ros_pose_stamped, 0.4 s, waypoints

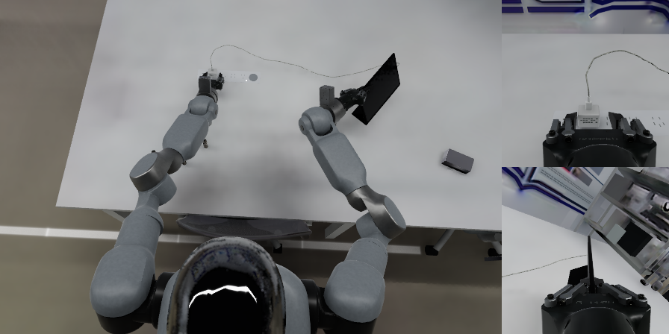R 721 -417 205, 64 -73 -24, -52 -65 56, 7. L 866 160 37, 87 -1 -49, -1 -100 1, 52. Camera 15 -22 1240, 35 1 -94, 5 -100 1
right_pose: {position: {x: 0.7209, y: -0.4168, z: 0.2048}, orientation: {x: 0.784, y: -0.091, z: 0.458, w: 0.410}}
right_gripper: {position: 0.0070}
left_pose: {position: {x: 0.8662, y: 0.1598, z: 0.0373}, orientation: {x: 0.864, y: -0.001, z: 0.504, w: 0.004}}
left_gripper: {position: 0.0518}

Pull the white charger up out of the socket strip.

right_pose: {position: {x: 0.7208, y: -0.4166, z: 0.2046}, orientation: {x: 0.784, y: -0.090, z: 0.457, w: 0.411}}
right_gripper: {position: 0.0000}
left_pose: {position: {x: 0.8747, y: 0.1655, z: 0.0275}, orientation: {x: 0.866, y: -0.001, z: 0.501, w: 0.006}}
left_gripper: {position: 0.0523}
